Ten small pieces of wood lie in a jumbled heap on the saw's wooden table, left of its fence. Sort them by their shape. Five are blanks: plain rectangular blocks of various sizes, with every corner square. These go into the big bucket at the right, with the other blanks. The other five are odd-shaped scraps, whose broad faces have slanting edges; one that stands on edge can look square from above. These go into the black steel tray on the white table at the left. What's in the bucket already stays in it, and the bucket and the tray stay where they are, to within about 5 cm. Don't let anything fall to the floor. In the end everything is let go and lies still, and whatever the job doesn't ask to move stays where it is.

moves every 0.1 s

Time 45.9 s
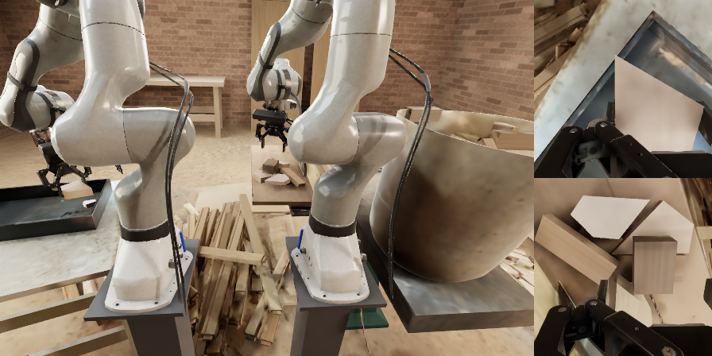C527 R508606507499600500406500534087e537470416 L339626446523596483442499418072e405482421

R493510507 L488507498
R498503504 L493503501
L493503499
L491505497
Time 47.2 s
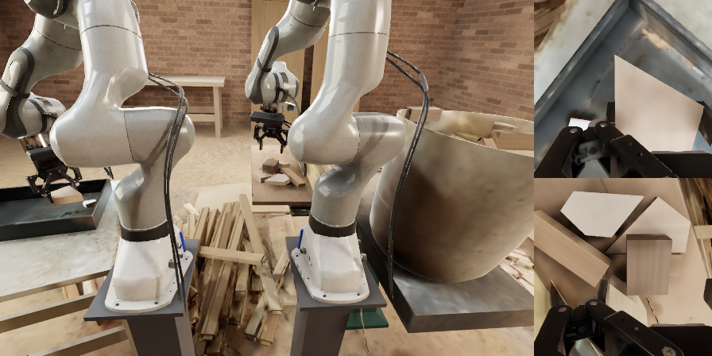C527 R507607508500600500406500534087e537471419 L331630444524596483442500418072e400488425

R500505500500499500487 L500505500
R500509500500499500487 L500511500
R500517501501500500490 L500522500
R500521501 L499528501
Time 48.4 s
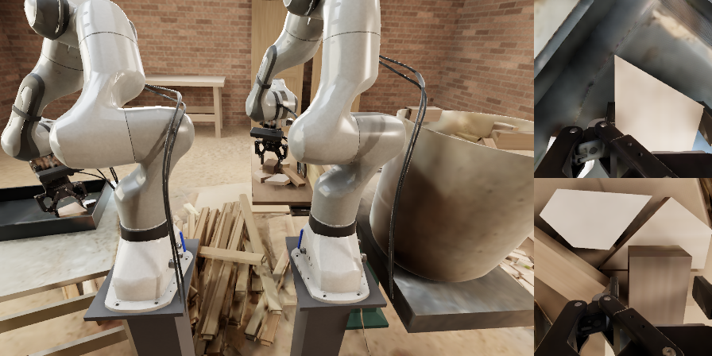C527 R507622508500600500406500534065e535476429 L332647444524596483442500418075e394498431

R500500501500500500460 L499502500500500501513
R500500500500500500460 L500501500500500501508
R500492499500500500460 L500493500
R500484499500500500460 L500485500
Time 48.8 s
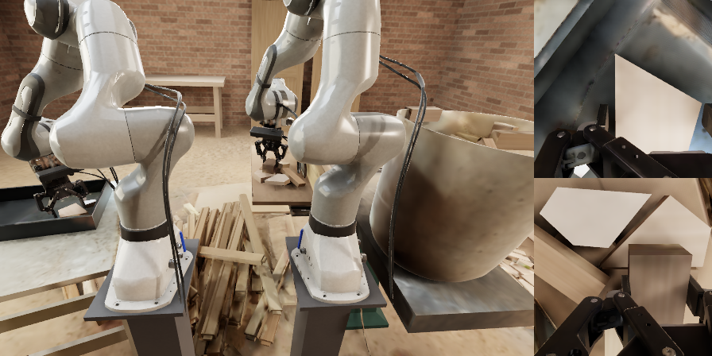C527 R507620509501600500406501534051e535476427 L331646444524596484442500418085e394496430

R501469499500500500460 L501471499
R501462497 L502464498
R511456488500505501490 L515459503500505501500
R521455480500511501490 L527457507501510502500
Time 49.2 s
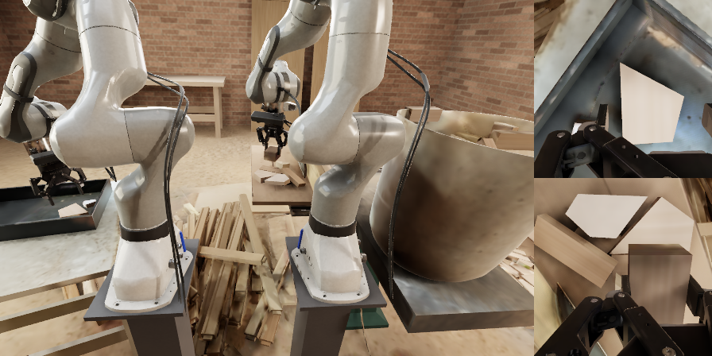C527 R510604507500600500408500539051e538470415 L335631446522596483438501422085e401486423

R531457473500514501490 L540461511502513504500
R532462471500516501490 L541465511503515505500
R533465470500516500490 L541468511503515504500
R534465471500516500490 L541467512503515504500
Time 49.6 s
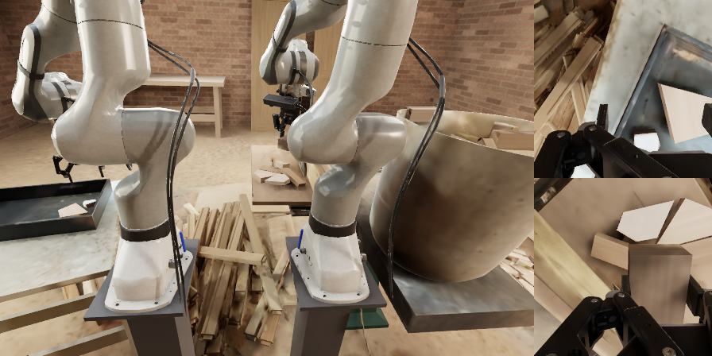C527 R525588495500600500420500560051e543465392 L352615452514598484422501438085e414473408

R534463471500516500490 L540466512504515504500
R535464471500516500490 L542467511504515503500
R534464470500516500490 L542468512504515503500
R534464470500516500490 L541468513504515503500
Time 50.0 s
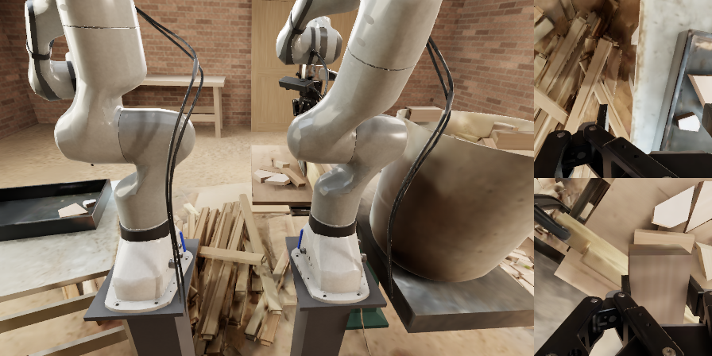C527 R539572484500600500438500578051e545467371 L370601459506599488409500458085e421466387

R534464471500516500490 L542468513504515502500
R534465471500516500490 L541468511504515502500
R528471476500513500490 L533473510503512502500
R522477481500510500490 L527479508503509501500
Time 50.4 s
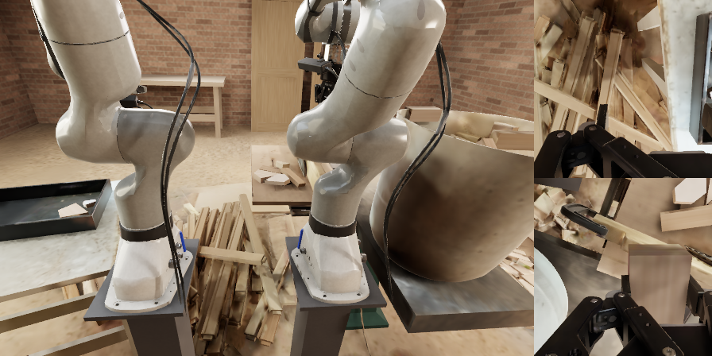C527 R553559473500600500457500590051e543472355 L385588464502600493403500477085e425466371

R510490491500505500490 L512492503501505500500
R503498498 L503499500
L499502499
hold
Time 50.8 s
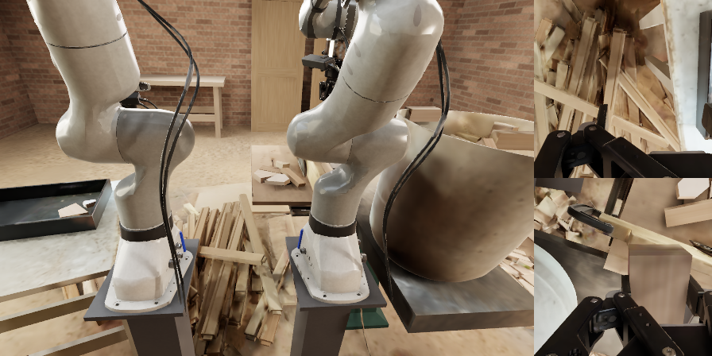C527 R554557471500600500459500591051e543473353 L387587464502600494402500480085e425466369

hold
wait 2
R504495496 L506502504
R508490493500501500490 L513503507500501500500
R515482487 L524504511500502500500
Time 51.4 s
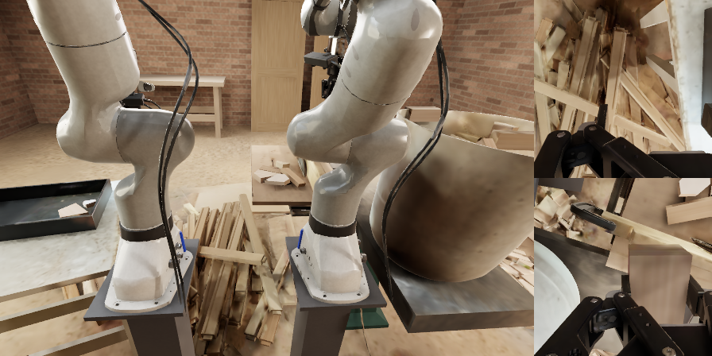C527 R557554470500600500460500592051e542474351 L391588466501600494402500482085e425466371

R518478485500502500490 L529505513499503500500
R519477483 L531505515499503500500
R519478483499501500490 L530506516499503500500
R519479484499502500490 L529505515500503500500
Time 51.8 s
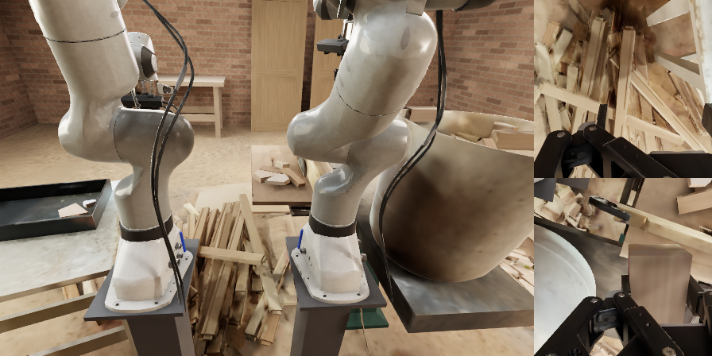C527 R565545463500600500462500593051e541477345 L404590473500600492401499487085e426465376

R519478485 L529505514499503500500
R519478484500501500490 L530505514
R520479482500502500490 L530505515499502500500
R522482482 L530505515499503500500
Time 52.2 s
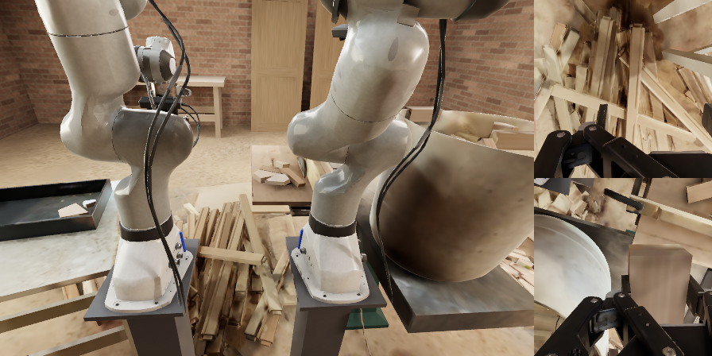C527 R573536457500600500465500594051e539479342 L417592479499600491400499492085e428465382

R522484482500501500490 L529504515499503499500
R523487482500502500490 L529504516499503499500
R524488480 L530505515500503500500
R525492480499501501490 L530505514500503500500
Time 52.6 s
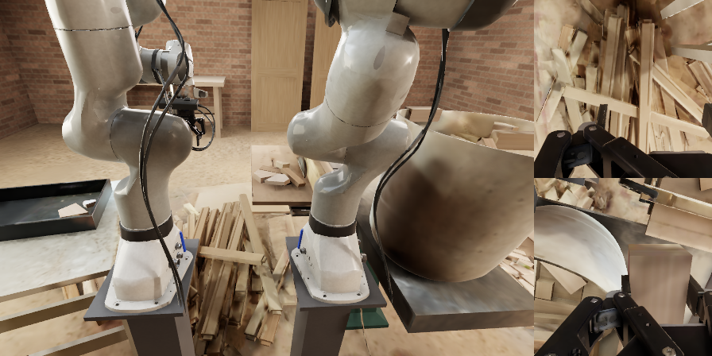C527 R583531449500600500467500594051e538481340 L429595485499600490400499497085e430466390

R526494480500502501490 L530505514499503500500
R526498481 L529504515499503500500
R526499480500501500490 L530505515499503500500
R525500479499502500490 L530505514499502500500
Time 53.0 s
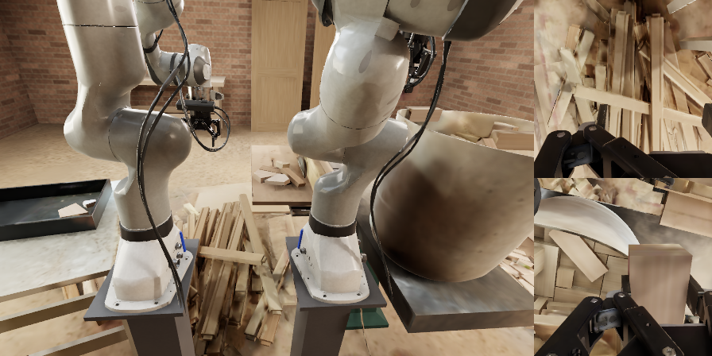C527 R594530441500600500470500595051e537482338 L442597491498599490400499502085e434467397

R526500480 L529505515499502500500
R526500481500501500490 L530504515499503500500
R527500481500502500490 L530504514499503500500
R526502481 L529504514499503500500
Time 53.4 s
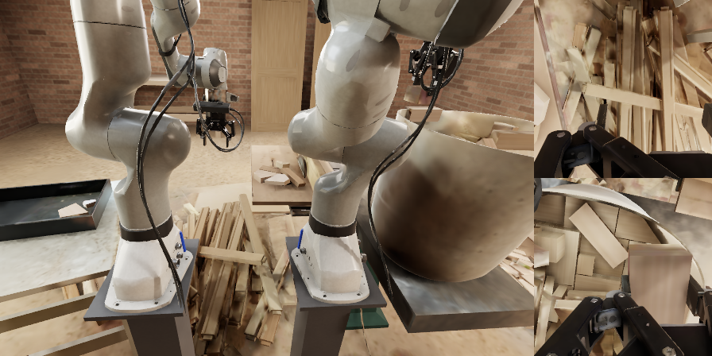C527 R606530433500600500472500596051e536483338 L455599497497599489400498507085e438470405

R526505481500502500490 L529504515498503500500
R521515485 L530504515498503500500
R517523488 L530504515499503500500
R508531494 L530505514499502500500
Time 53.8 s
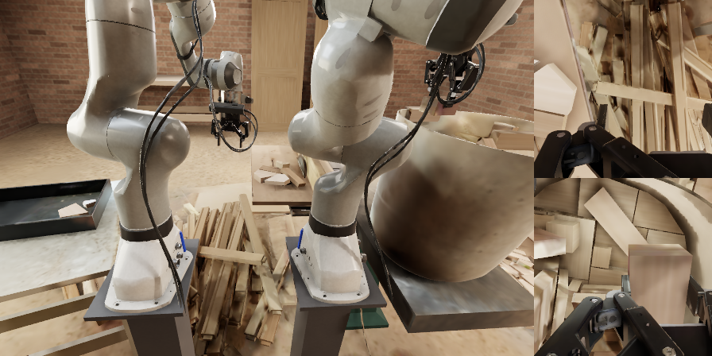C527 R614537427500600500474500597051e536483338 L467601503497599488401498512085e443473413

R504532498 L530505514499502500500
R500533500 L530504515499503500500
R501533500 L530503515499503500500
R500531500 L529503514499503501500
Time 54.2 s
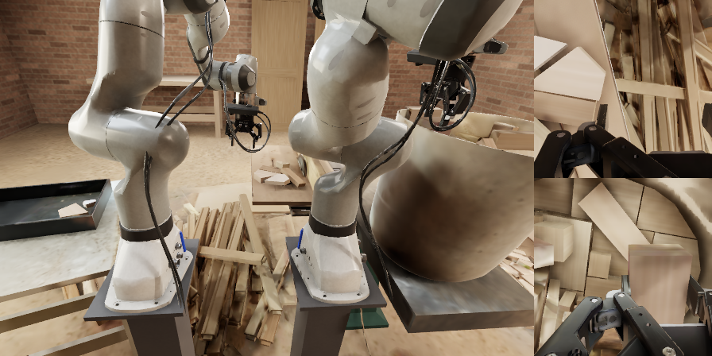C527 R614551427500600500474500597051e535484337 L480604510496599487401498517085e448478420

R500529500 L529504515499503501500
R500516500 L529505515499503501500
R501504500 L529504515498503500500
R501497499 L528504515498503501500
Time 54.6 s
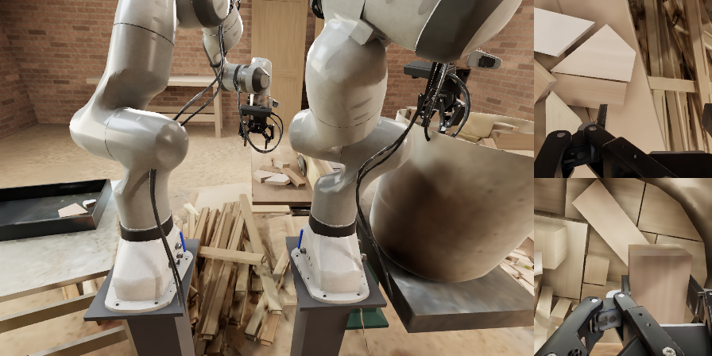C527 R614556427500600500474500597051e535484337 L493606516495599486402498522085e453484427

L529503515499503501500
L530504515500503501500
L530504515499503500500
L528505516499502501500
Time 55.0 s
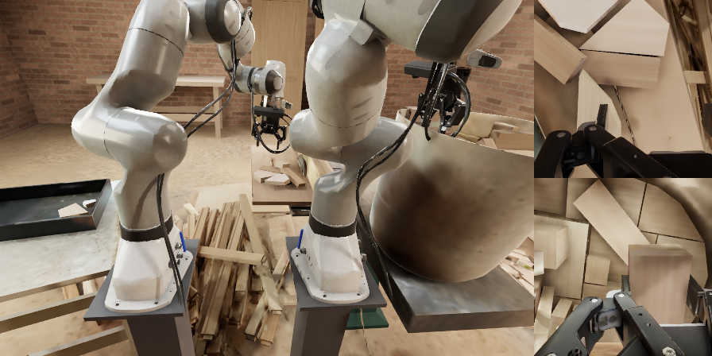C527 R614556427500600500474500597051e535484337 L505609522494599486404498527085e459492434

L527506516499502501500
L517503509
L514503507499502500500
L513503508
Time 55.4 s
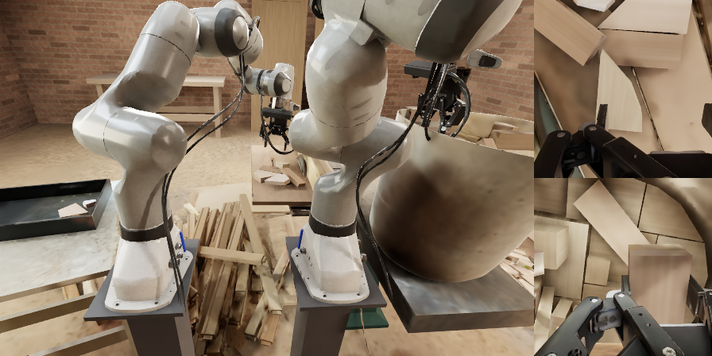C527 R614556427500600500474500597051e535484336 L513611526493599485404497530085e463500438

L517505509499502500500
L512504506
L508501504
L506500504500501501500
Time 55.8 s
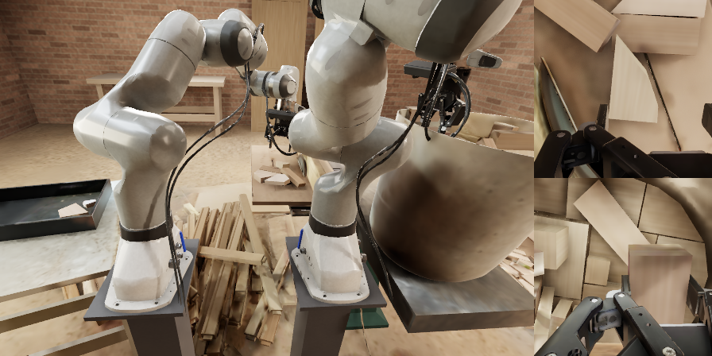C527 R614556427500600500474500597051e535484336 L518613528492599485405497531085e466505441

L507502504
L507503503
L505501503499501500500
L505500503
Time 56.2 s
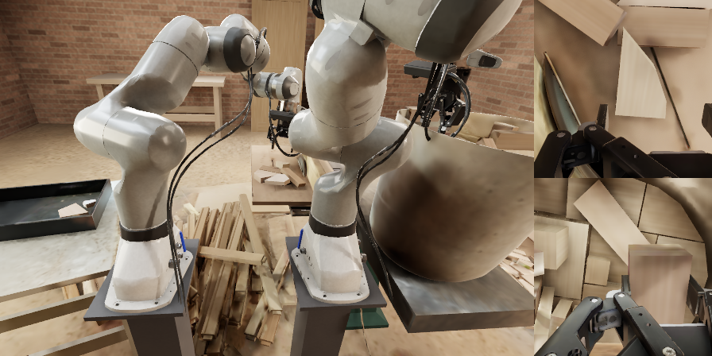C527 R614556427500600500474500597051e535484336 L521614530492598485406497533085e467509442

L506501504
L504501502
hold
L500498500
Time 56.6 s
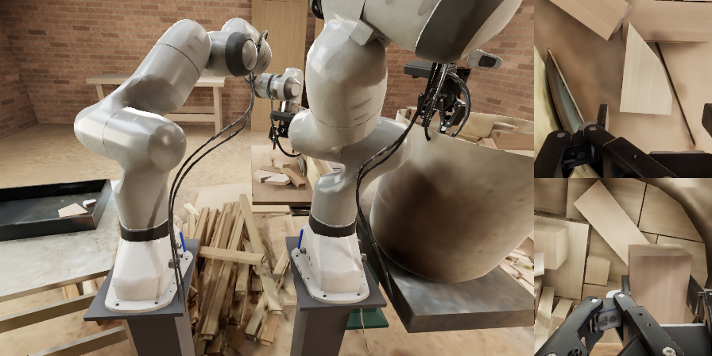C527 R614556427500600500474500597051e535484336 L522615530492598484406497533085e468511443

L500498500
hold
hold
hold
R500505500 L499505499
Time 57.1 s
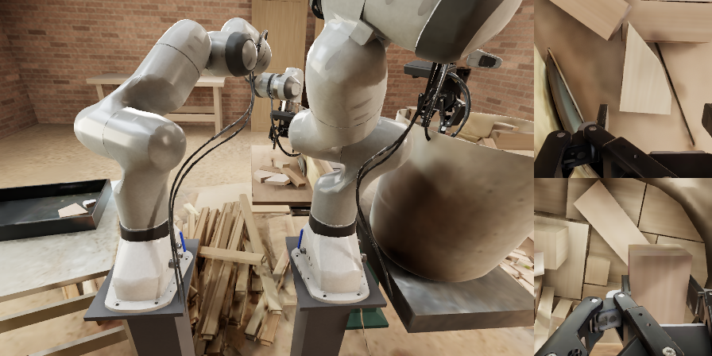C527 R614556427500600500474500597051e535484336 L522615530491598484406497533085e468511443

R500511500 L499510498
R501520500 L498520497
R503526500 L498526497
R503527500 L498527497
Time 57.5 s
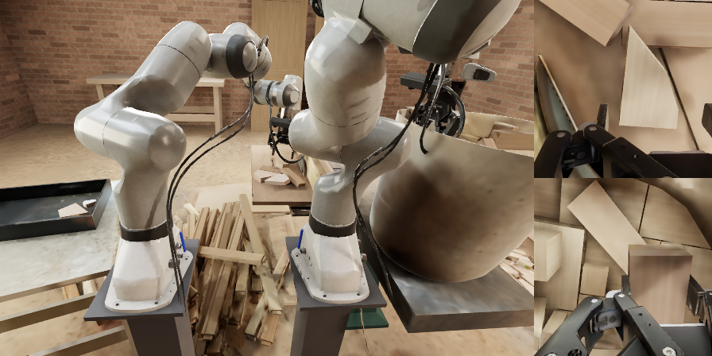C527 R614565427499600500474500596051e535484337 L521623528491598484406497533085e469512444

R503525500 L498524498
R502519500 L499517499
R502515500 L499514499
R502510500 L499510500
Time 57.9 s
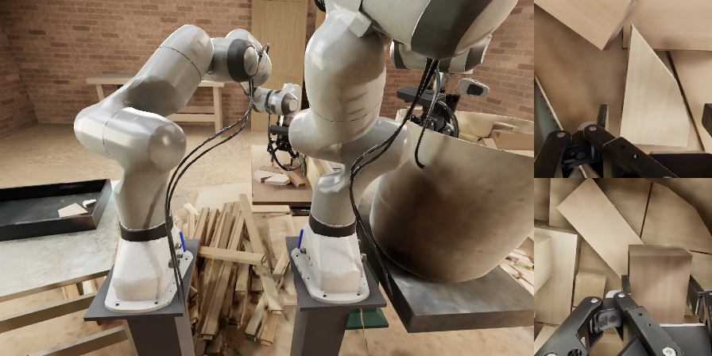C527 R613572427499600500474500596051e536483338 L521630527491598484406497533085e469515445

R503508499 L499508500
R503505499500501500514 L500505501501500500460
R502503499500501500513 L500503501501500500460
R502501500500500500513 L500502500500500500460
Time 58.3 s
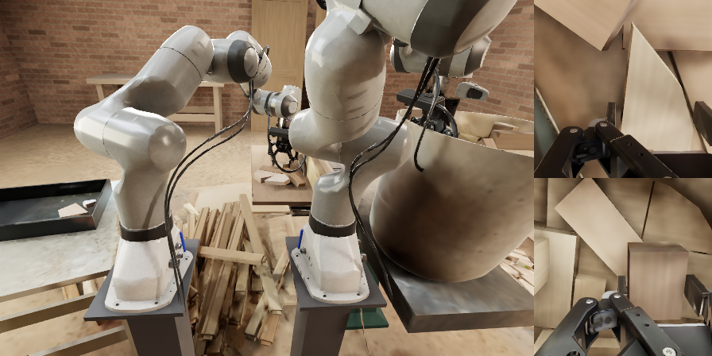C527 R614573427499600500474499597061e536483338 L521632527491598484406497533067e469515445

R502501500500500499507 L500501500500500500460
R502493500 L500492502500500500460
R501484499 L501484503500500500460
R500470499 L500470502500500500460
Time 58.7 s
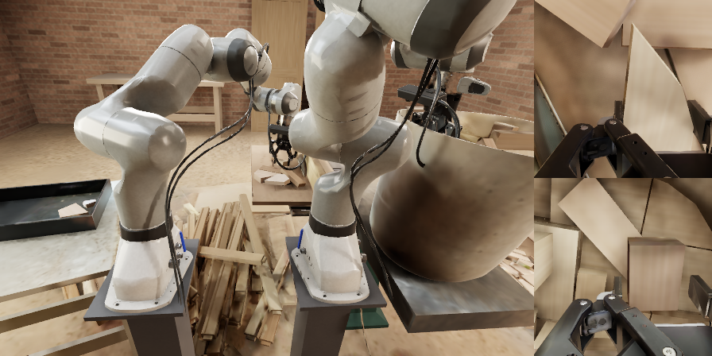C527 R614569427500600501474499597064e535483338 L521627528491598485406497533060e468513444

R499462499 L498464501500500500460
R499452500 L483460495502499499490
R499445500 L470459491504497498490
R492444506499496501523 L457462486506495497490
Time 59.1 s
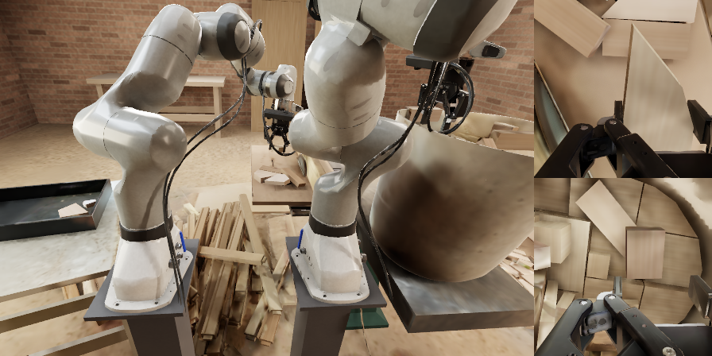C527 R614548427501600501473499596066e534484337 L512610527493599488405497530060e463499437

R485447512499493501523 L456465486506495496490
R475457522499489501520 L457470485507495497490
R470463527499485501510 L457469486507495497490
R476476522500488500500 L464473488506496498490
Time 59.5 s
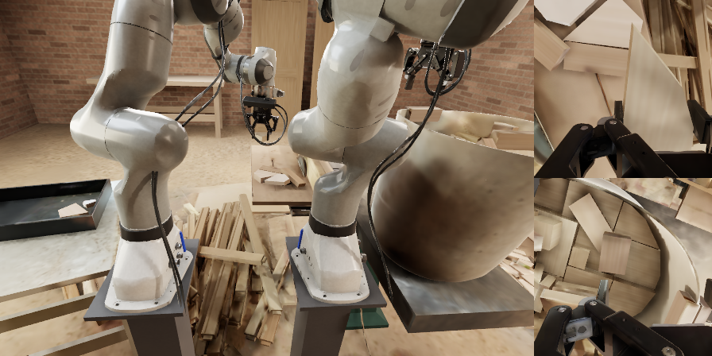C527 R603530436500600500456500590087e538483338 L494595521497600498402498522060e452481423

R485484514500493500500 L471478490504497498490
R490489508500495501500 L476482493504498498490
R492492507500496500500 L483488495503498498490
R497496504 L480485493503498499490
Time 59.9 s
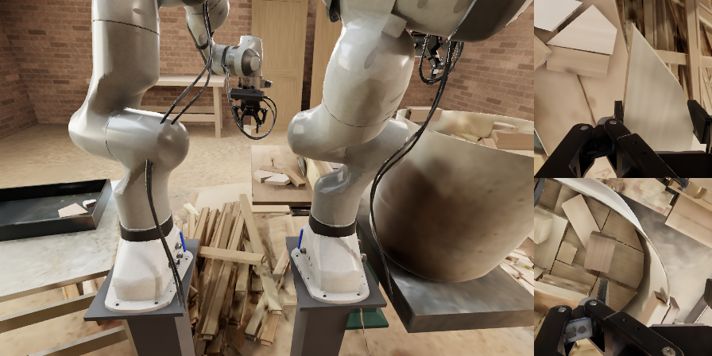C527 R599526440500600500450500587087e539482339 L484588518499600503402498518060e445474413

L478483493503498499490
L472479493504497498490
L480485494503498499490
L482487494503498499490
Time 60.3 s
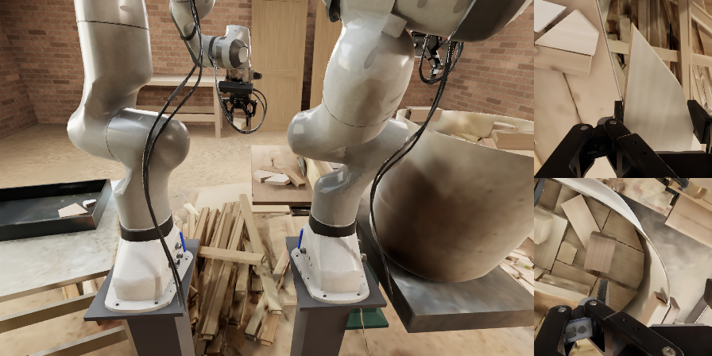C527 R599526440500600500450500587087e539482339 L475580515500600507401499515060e441470404

L482486495504498499490
L476482494504498499490
L481485493503498499490
L491494497
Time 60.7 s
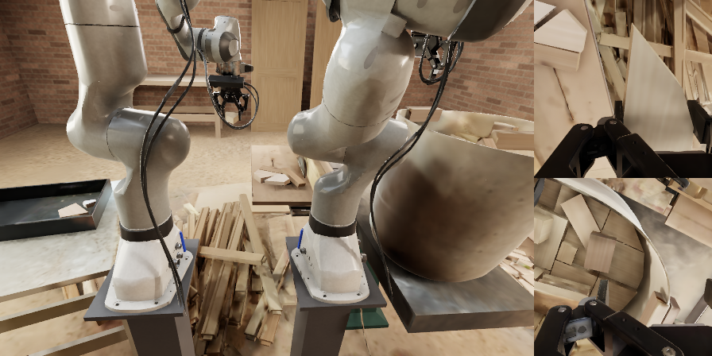C527 R599526440500600500450500587087e539482339 L467574513501599511401500511060e437467397

L493496499502499500490
L491494499
L491492497502499499490
L492494498
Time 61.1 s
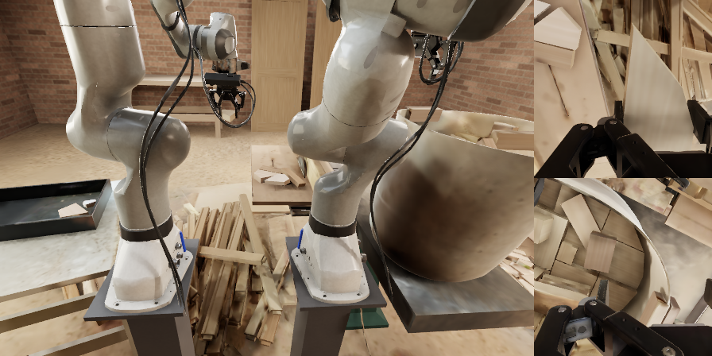C527 R599526440500600500450500587087e539482339 L464572512501599513401499510060e436466394

L494496498
L495497499501499500490
L495495498
L494495498
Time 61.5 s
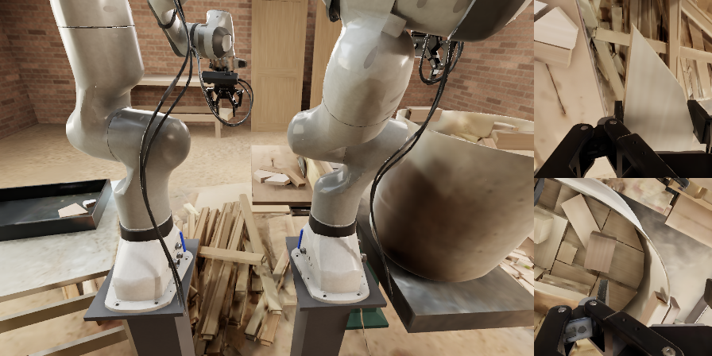C527 R599526440500600500450500587087e539482339 L462570512501599514400499509060e435466392

L496497499
hold
hold
hold
R494503505500497501500 L493503498
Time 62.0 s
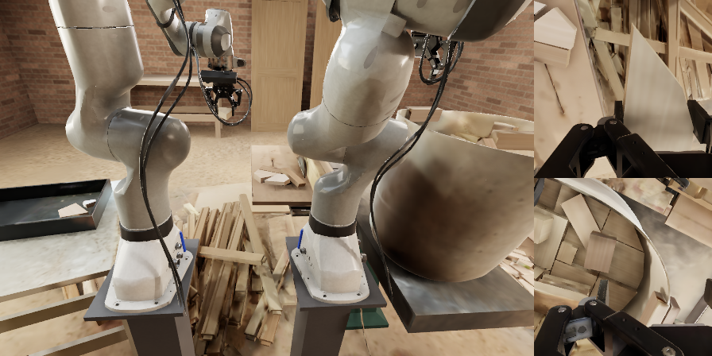C527 R599526440500600500449500586087e540482339 L461570511501599514400499509060e435466391

R489505510500494502500 L486506496
R481510517499491502500 L476510494
R477512521499489502500 L471511492
R476515522500488503500 L470512491
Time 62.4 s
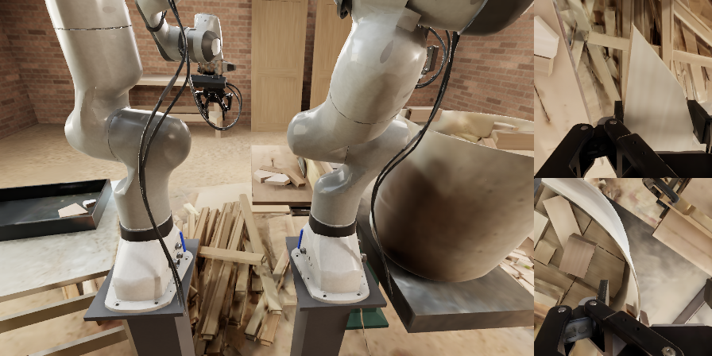C527 R591531447497600499437499578087e543480341 L450574509500599514400499509060e433466389

R478515521500487503500 L470512491
R478516519500487503500 L471512492
R478517520499488503500 L470512492
R478519520499488503500 L470512491
